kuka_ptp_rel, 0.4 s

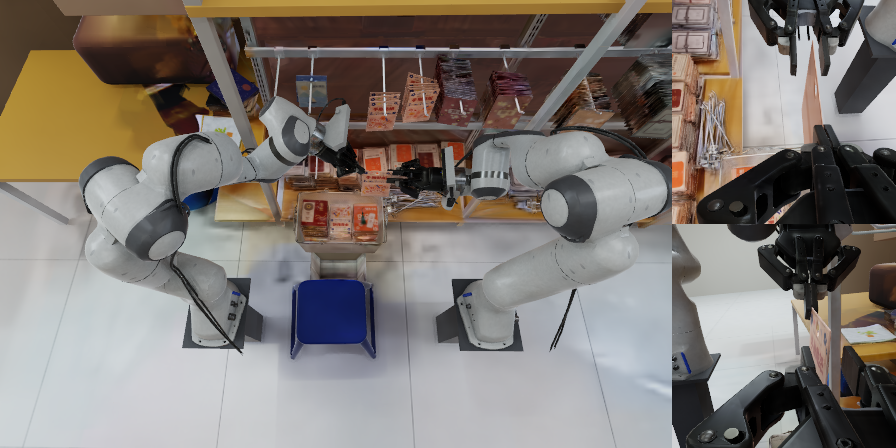R joints 21 -4 -8 -161 106 98 26, 335 -121 719, 9 100 0, 99 -8 -9, 28. L joints -14 -5 -29 -133 -67 138 -84, 342 -27 742, -13 -72 -69, -99 9 9, 3. Camera -244 23 1705, 39 2 -92, 1 -100 -2

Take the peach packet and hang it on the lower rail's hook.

R: PTP_REL {A1 0.11, A2 0.35, A3 -0.06, A4 0.16, A5 0.04, A6 -0.06, A7 -0.22}
R: GRIP(25.7)
L: PTP_REL {A1 0.06, A2 0.00, A3 0.00, A4 0.00, A5 0.00, A6 0.00, A7 0.00}
L: GRIP(0.0)
